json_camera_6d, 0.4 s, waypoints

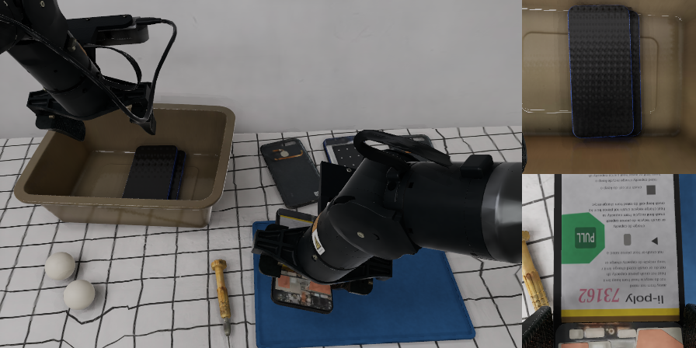R 52 114 516, -17 43 89, 97 22 8, 69. L -195 -63 586, 11 38 92, 99 -5 -10, 93. Camera 554, -2 -69 -72
{"right": {"position": [0.052, 0.114, 0.516], "rotation": [0.164, -0.875, 0.455, 0.972, 0.222, 0.076], "gripper": 0.069}, "left": {"position": [-0.195, -0.063, 0.586], "rotation": [-0.007, -0.923, 0.386, 0.994, -0.049, -0.100], "gripper": 0.093}}

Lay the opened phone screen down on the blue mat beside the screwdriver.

{"right": {"position": [0.041, 0.145, 0.573], "rotation": [-0.056, -0.954, 0.294, 0.998, -0.058, -0.001], "gripper": 0.028}, "left": {"position": [-0.209, -0.075, 0.596], "rotation": [0.053, -0.937, 0.346, 0.997, 0.032, -0.065], "gripper": 0.094}}
